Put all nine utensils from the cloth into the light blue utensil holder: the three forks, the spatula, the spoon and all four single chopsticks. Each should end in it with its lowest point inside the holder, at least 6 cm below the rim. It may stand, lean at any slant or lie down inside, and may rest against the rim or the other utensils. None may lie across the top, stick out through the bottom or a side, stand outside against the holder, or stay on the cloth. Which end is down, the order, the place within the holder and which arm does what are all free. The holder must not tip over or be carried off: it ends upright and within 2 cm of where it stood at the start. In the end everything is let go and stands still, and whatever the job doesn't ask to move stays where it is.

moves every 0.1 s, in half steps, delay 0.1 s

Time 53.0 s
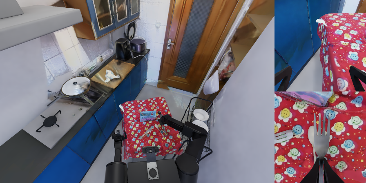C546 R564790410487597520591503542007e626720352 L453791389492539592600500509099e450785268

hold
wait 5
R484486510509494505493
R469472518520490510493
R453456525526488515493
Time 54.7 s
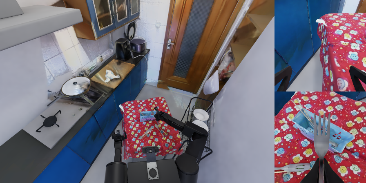C546 R542766423453569556577500564007e626721352 L453791389492539592600500509099e450785268

R429452533528486521493
R439460545528488516493
R443464550526488515493
R459474544517494511493
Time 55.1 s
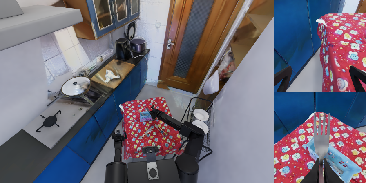C546 R529758428438549561568496573007e621724354 L453791389492539592600500509099e450785268

R462478552515496510493
R455476562520494510493
R447474572521494511493
R456500565518496509493
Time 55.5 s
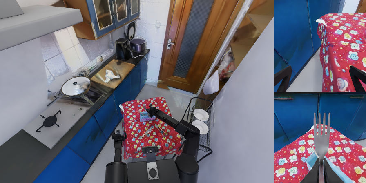C546 R520756436430537562564492577007e614726358 L453791389492539592600500509099e450785268

R472536560512500506493
R485546546507500504493e451526513
R497562528e464530504
R502574510
